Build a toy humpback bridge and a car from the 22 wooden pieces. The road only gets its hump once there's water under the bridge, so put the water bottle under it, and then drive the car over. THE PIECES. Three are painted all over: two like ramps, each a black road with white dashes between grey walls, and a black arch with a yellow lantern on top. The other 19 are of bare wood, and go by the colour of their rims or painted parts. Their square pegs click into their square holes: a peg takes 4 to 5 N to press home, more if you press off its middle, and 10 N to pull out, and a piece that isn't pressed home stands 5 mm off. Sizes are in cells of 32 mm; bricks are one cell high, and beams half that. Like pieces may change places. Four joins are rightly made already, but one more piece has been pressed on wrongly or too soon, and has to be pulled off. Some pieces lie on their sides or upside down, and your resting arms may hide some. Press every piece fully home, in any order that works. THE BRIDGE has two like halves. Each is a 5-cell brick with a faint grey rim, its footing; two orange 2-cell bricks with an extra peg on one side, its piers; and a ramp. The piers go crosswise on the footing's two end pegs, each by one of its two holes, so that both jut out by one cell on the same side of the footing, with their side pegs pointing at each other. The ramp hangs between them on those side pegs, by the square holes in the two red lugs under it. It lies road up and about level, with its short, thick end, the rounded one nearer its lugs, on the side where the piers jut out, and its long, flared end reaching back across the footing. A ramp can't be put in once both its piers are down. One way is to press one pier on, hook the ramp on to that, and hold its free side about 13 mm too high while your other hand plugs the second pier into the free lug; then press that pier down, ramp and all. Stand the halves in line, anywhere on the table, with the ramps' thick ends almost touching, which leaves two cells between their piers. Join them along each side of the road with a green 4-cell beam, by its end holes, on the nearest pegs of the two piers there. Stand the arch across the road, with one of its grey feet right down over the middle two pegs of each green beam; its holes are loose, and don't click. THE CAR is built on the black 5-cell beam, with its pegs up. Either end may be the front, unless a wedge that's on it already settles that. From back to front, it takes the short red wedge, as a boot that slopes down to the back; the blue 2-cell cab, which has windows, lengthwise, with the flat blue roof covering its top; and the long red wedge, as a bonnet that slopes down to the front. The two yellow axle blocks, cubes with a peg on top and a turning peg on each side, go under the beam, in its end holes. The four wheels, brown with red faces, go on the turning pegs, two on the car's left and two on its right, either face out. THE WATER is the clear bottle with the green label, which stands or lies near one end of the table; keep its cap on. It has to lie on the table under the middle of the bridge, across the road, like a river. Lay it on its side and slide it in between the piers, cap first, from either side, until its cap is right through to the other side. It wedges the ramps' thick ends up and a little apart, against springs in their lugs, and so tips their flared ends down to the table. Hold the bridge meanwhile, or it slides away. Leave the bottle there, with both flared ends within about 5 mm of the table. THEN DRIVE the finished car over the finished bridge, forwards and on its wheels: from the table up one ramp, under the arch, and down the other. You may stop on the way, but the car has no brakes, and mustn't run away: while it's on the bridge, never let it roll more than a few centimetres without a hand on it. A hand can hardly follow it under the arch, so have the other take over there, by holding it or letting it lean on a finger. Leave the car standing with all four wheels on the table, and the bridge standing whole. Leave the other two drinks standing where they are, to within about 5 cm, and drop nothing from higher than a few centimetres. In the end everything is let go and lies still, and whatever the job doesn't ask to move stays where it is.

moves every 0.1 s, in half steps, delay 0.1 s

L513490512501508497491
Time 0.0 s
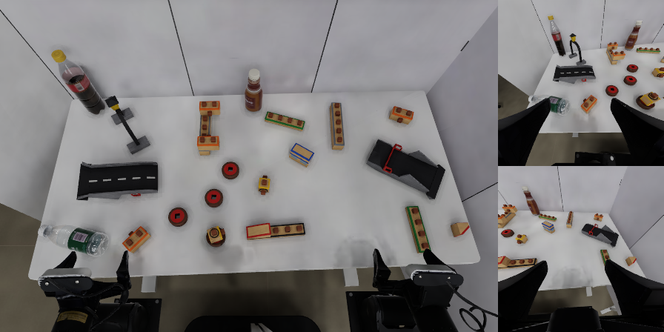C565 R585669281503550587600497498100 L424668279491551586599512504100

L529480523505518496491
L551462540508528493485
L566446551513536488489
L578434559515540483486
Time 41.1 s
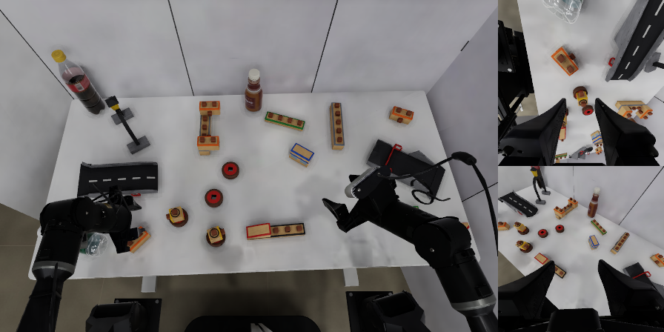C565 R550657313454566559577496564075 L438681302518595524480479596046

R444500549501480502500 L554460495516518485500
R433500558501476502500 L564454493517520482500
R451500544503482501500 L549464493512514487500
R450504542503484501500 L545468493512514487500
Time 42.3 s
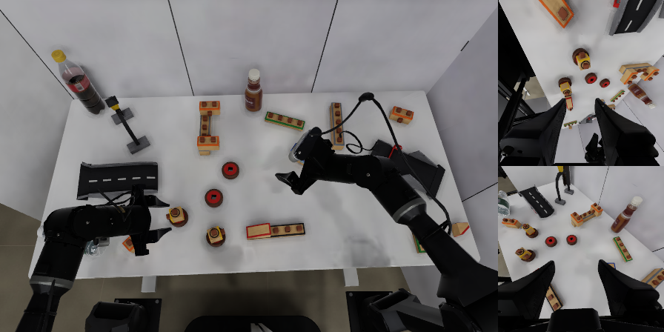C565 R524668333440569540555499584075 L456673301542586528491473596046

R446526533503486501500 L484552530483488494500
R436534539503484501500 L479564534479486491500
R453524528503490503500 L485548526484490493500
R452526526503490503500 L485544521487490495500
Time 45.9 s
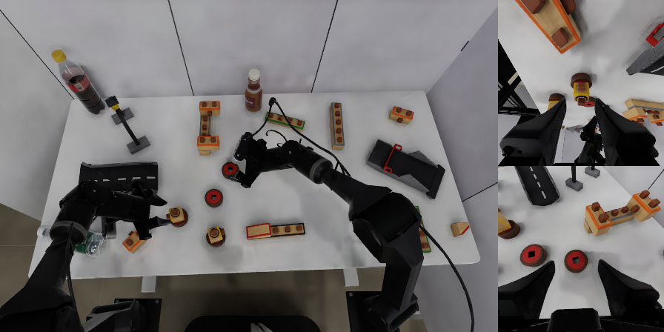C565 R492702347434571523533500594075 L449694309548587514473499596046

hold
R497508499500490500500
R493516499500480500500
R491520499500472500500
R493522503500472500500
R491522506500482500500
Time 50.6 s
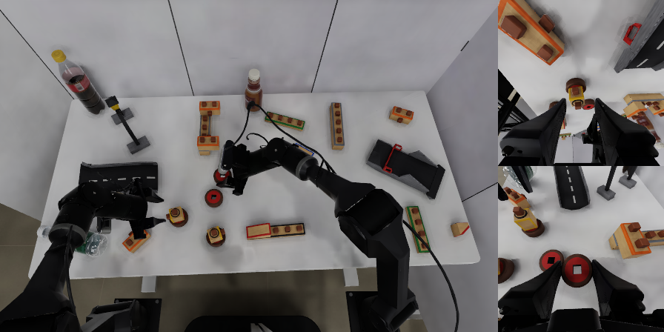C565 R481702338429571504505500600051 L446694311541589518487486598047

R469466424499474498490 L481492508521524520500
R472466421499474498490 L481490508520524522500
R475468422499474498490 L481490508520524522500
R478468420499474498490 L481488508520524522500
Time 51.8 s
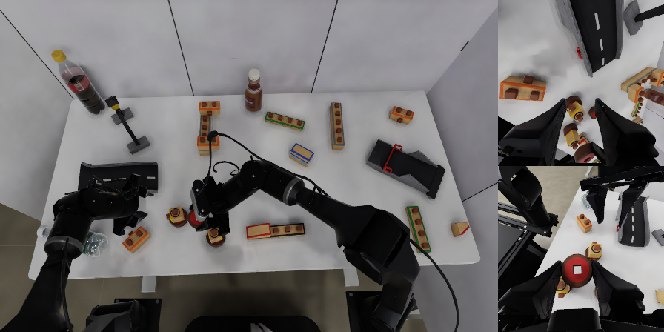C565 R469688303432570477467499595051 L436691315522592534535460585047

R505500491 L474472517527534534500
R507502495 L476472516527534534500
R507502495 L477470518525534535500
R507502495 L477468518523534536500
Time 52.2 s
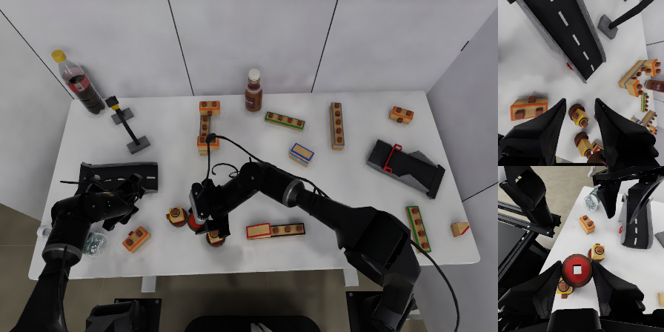C565 R469687302433570476466499594051 L432688317513590542556458572047

R505500496 L479466517523534536500
R505500496 L479462517523534536500
R505500496 L479460517524534538500
R505500496 L480458519524532538500
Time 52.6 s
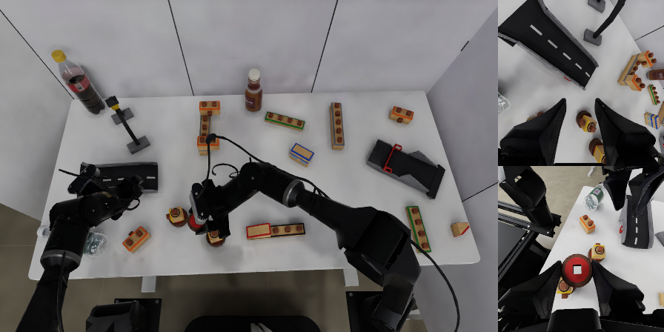C565 R469687302433570476466500594051 L429684319506587549574463556047

R505500496 L482456518524532538500
R505500496 L482456518524532538500
R505500496 L483454518524532538500
R505500496 L484454515523532540500
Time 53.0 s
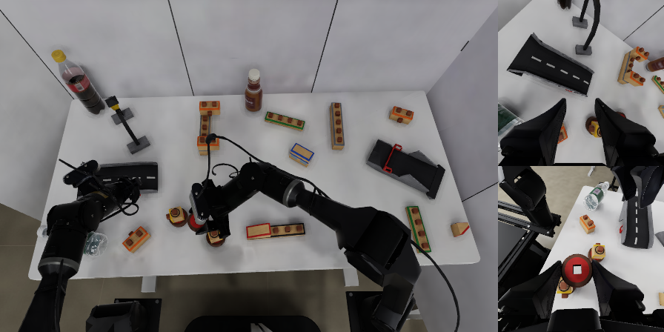C565 R469687302433571476466500594051 L426680322500582557588473539047

R503500497 L484454515522528538500
L487458512519526536500
L491464510516520528500
L493468509514518524500
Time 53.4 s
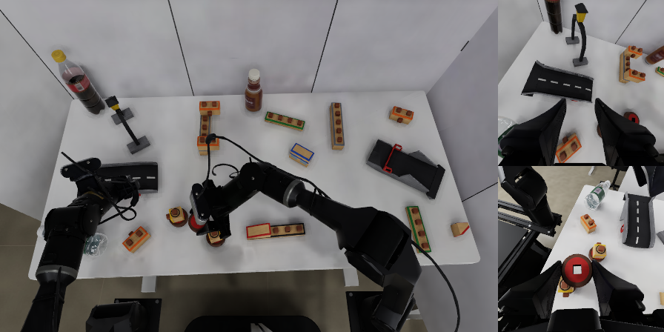C565 R470687301434571476466500594051 L423675324495576565596487523047

L495468509514516523500
L494468507513514521500
L494468507513514521500
L496468506513514521500
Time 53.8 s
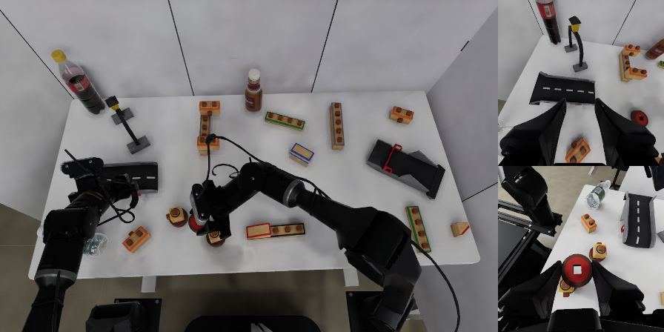C565 R470688301434571476466501594051 L422672324492573568599496515047

L498474505510510515500
L500478504508506510500
L500482504507504506500
L502482504508502503500
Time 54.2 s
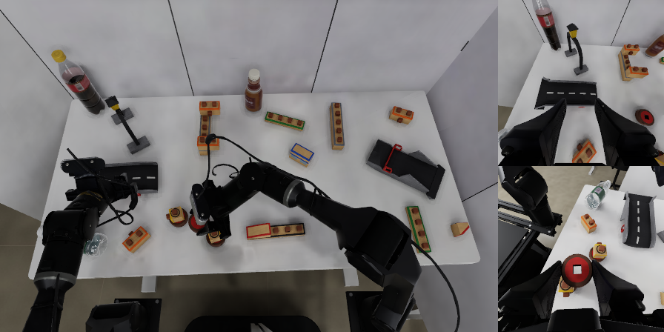C565 R470688301434571476466501594051 L421671325491571570599502511047

L502482504508502503500
L502484504508502503500
L502484504508502503500
L502484504507502501500
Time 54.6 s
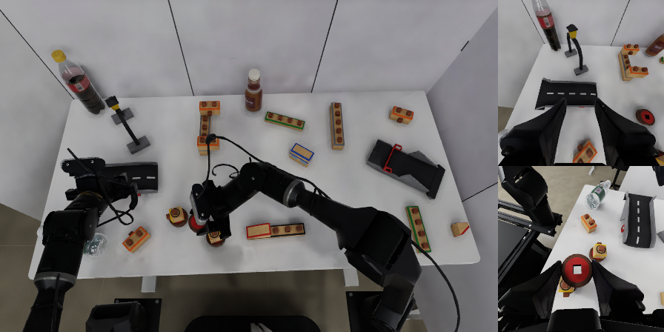C565 R470688301434571476466501594051 L421671325491571570599503511047

L502484504505502502500
L501484502505502502500
L501484502507502501500
L501484502507502501500
L502484504507500501500
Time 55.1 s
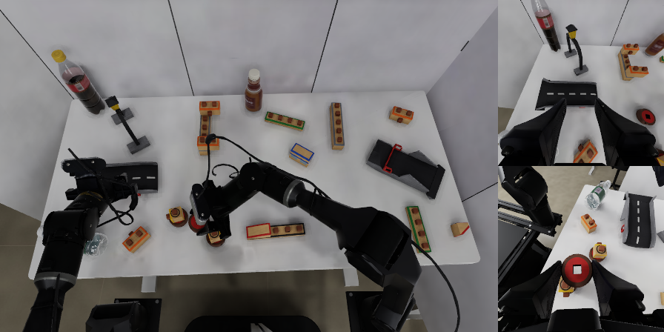C565 R470688301434571476466501594051 L422671325491570570599503510047

L502484504507500501500
L499484503507500501500
L499484503505500502500
L501484502505502502500
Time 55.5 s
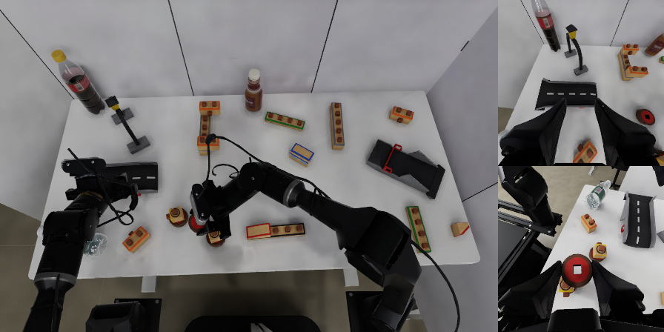C565 R470688301434571476466501594051 L422671325491570570599503510047

R510502498 L501484502507500501500
R521504494500502500490 L499484503505500502500
R530508488500504500490 L499484503505500502500
R530508490 L502484504505502502500
R527506491502506504490 L502484504505502502500
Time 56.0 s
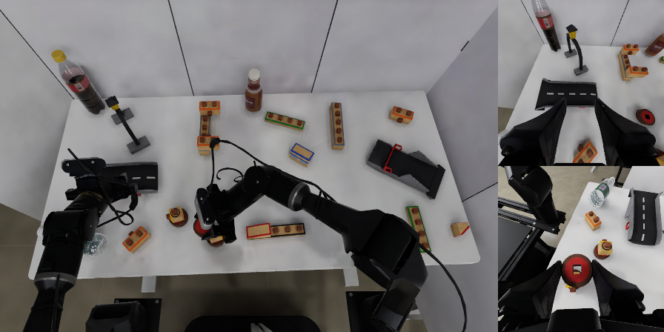C565 R474688298435572474465502594051 L422671325491570570599503510047

R523504497502508504490 L501484502505502502500
R520504501502508504490 L499484503507500501500
R511508506501506502490 L499484503505500502500
R504514509 L501484502505500502500
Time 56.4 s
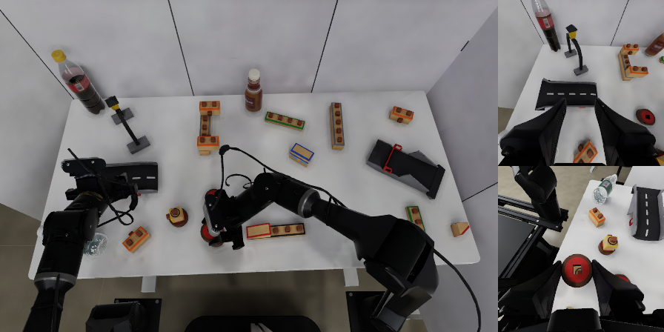C565 R478689295435572476466502594051 L422671325491570570599503510047

R500512511 L501484502507500501500
R498516512 L502484504507502501500
R498520512 L502484504505502502500
R498518512 L501484502505502502500
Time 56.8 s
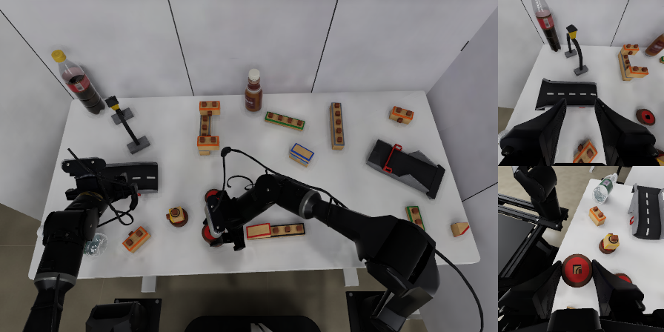C565 R478690295435572476467501594051 L421671325491570570599503510047

R498516512 L499484503507500501500
R500514511 L499484503507500501500
R500512511 L501484502
R499510509 L502484504505500502500
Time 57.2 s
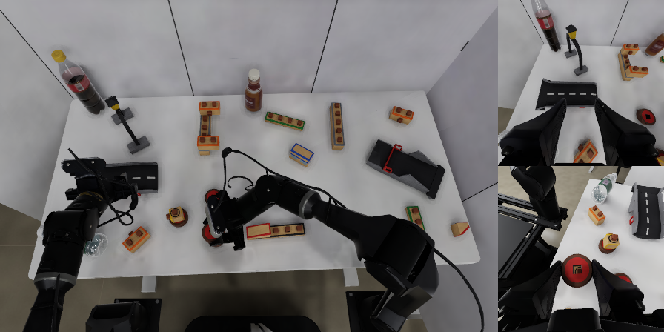C565 R478691296434571477467501594051 L421671325491570571599504510047

R499506507 L499484503
R499506507 L501484502507500501500
R499506507 L501486502
R499506507 L502486504
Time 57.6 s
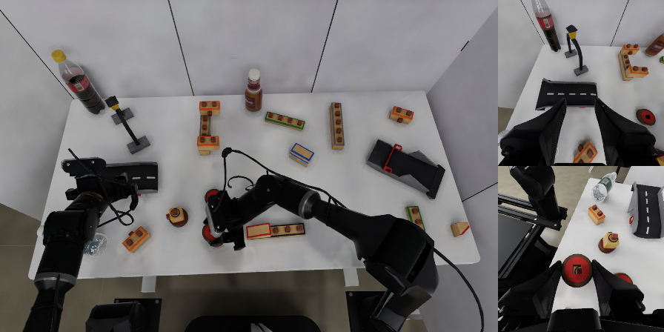C565 R478691296434571477467501594051 L422670325490570571599503510047

R499506507 L500484504
R500504504 L502484504505502502500
L502484504505502502500
L502484504505502502500
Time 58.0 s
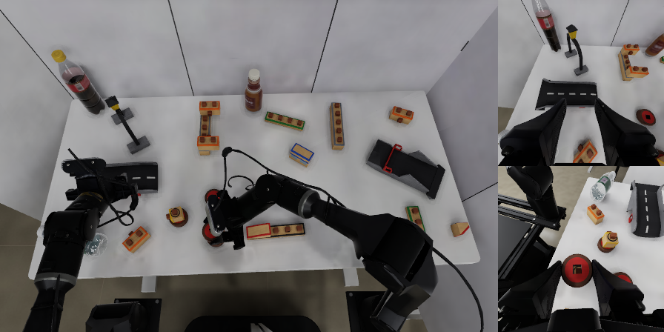C565 R478692296434571477468501595051 L422671325490570571599503510047

L499484503505502502500
L499484503505502502500
R500502500 L502484504
R500504500 L502484504506500500500
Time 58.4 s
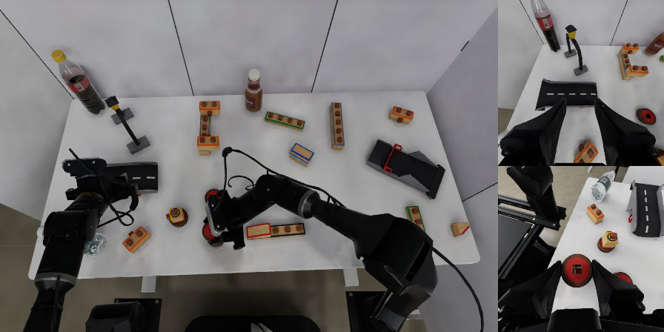C565 R478692296434571477468501595051 L422671325491570571599504509047

R500508500 L500484504506500500500
R500512500 L499484503
R500512500 L500484504506500500500
R500510500 L500484504
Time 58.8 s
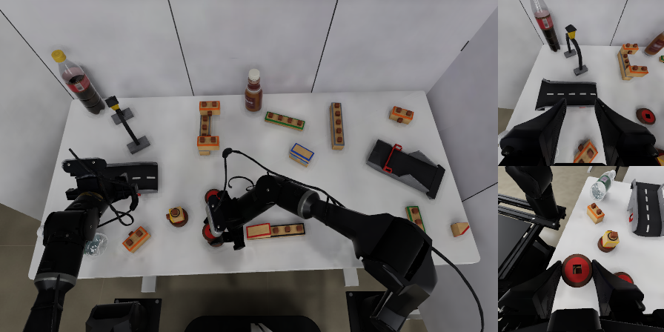C565 R478693296434571477468501595051 L422671325491570571600504509047

R500508500 L500484504507500501500
R500506500 L500484504507500501500
R500506500 L500484504507500501500
R500506500 L499484503
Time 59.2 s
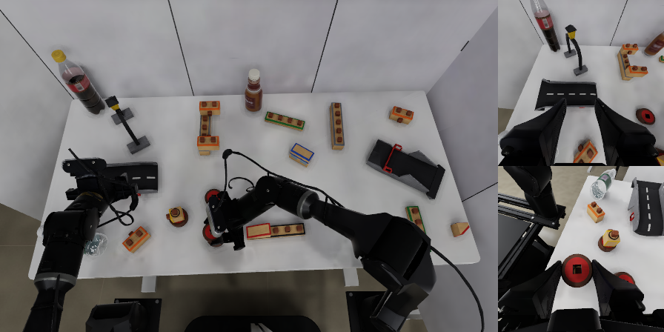C565 R478694296434571477468501595051 L422671325491570571600503509047

R500508500 L499484503
R502512499 L499484503
R502512499 L499484503
R502514499 L499484503
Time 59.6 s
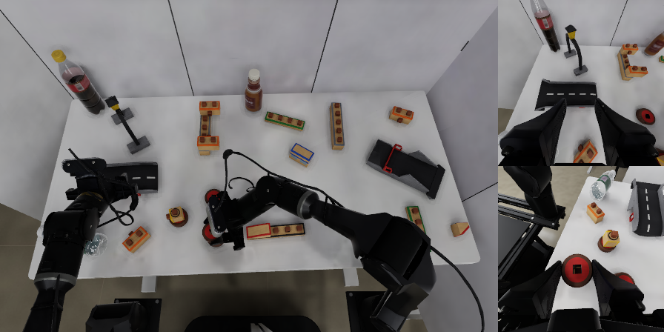C565 R478694296433571477468500595051 L422670325491570571600503509047

R503516501 L499486503
R503516501 L499488503
R503514501 L499488503
R503514501 L499488503
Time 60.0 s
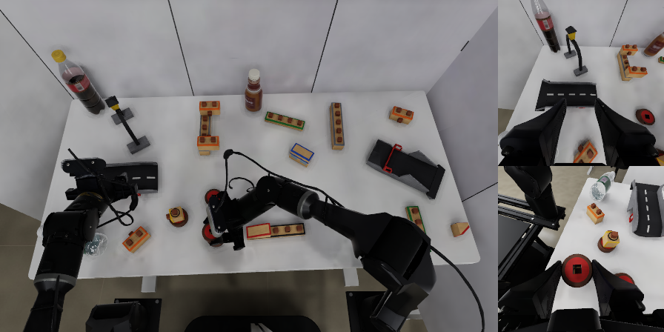C565 R478694296433570477468500595051 L422670325491570571600503509047

R503516501 L499490503
R503514501 L501492502
R503516501 L501492502
R503516501 L501492502
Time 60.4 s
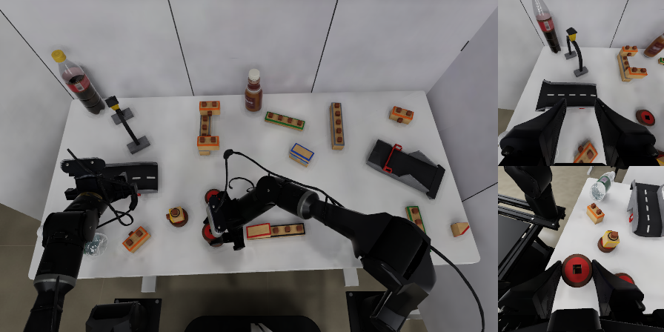C565 R478694296433570477468500595051 L422670325491569572599503510047

R504514500 L501492502
R504516500 L501492502
R503516501 L501492502
R503514501 L501492502
R504516500 L501492502
R502514499 L501494502
R502516499 L501494502
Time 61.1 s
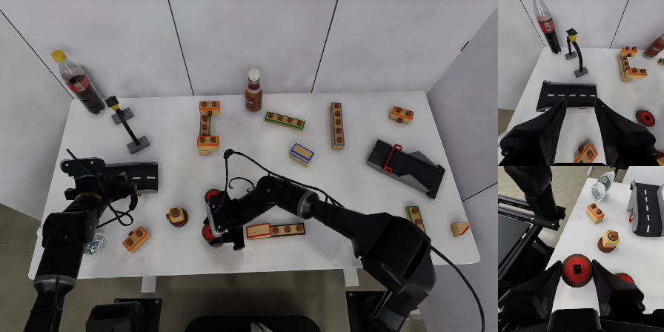C565 R478694297432570477468500595051 L421669325490569572599503510047

R503516501 L501496502
R503514501
R504514498
R504516498
R503514501
R503514501
R504516498
R504516500
R504506498
R504500498
R504494498
R504488498
R503480501
R502474499
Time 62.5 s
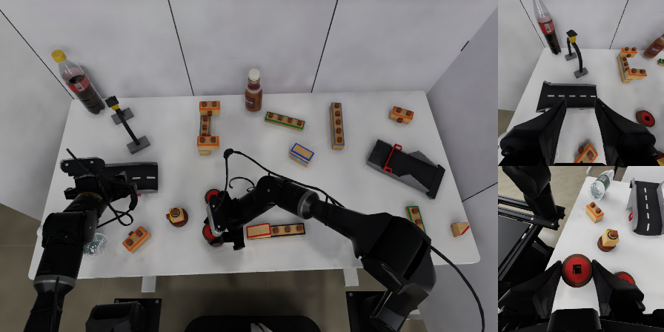C565 R478694297433571478470501595051 L422669325490568572599504510047

R501470497
R498466496
R498472496
R498478496
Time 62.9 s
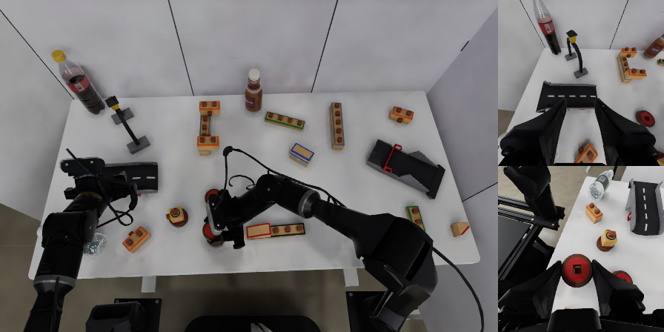C565 R478692297434571478470502595051 L422669325490568573599504510047

R498486496
R499490498
R499494498
R498496496
R498496496
R498496496
R498496496
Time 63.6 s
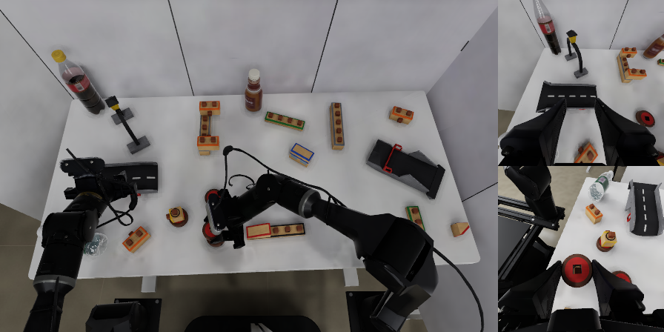C565 R478692297434571478470501595051 L422669325490568573599504510047

R498496496
R499496498
R500496500
R500496500
R499496498
R499496498
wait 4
R498498501500498506490
R498498501499498513490
R500502500498500512490
R501506502496502506490
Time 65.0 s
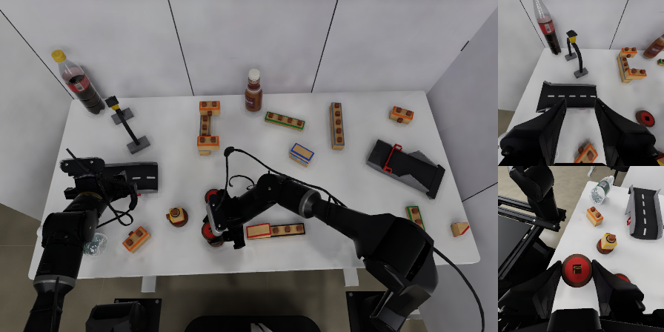C565 R478691296431569477467500595051 L422669325490568573599504510047

R502506504
R502508506
R502510504
R502512504
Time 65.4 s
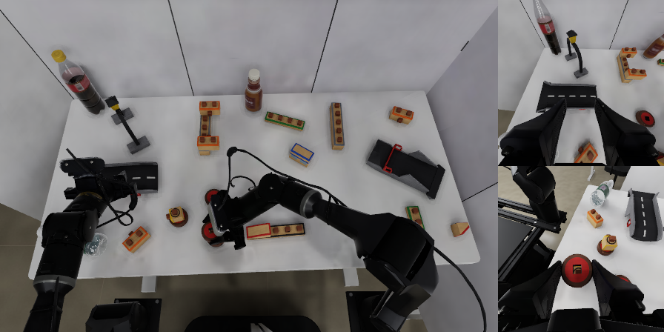C565 R478691296430567476467500594051 L422669325490568573599504510047

R502512504
R502512504
R502512506
R502510504
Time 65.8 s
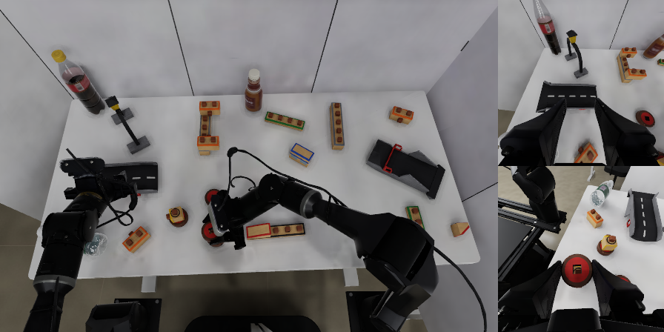C565 R477692296430567476467499594051 L422669325490568573599504510047

R502512504
R502510504
R502510504
R502512504
R502512504
R502510504
R502512504
R502510504
R502510504
R502512504
R502512504
R502510504
R502510504
R502512504
R502512504
R505520507
R506526510
R506530510
R506524509
R504518505
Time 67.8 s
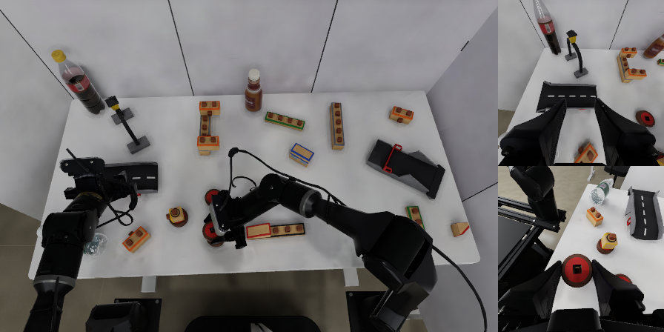C565 R478693297430567476467499594051 L422669325490568573599504510047

R501508502
R499502498
R499500498
R499498498
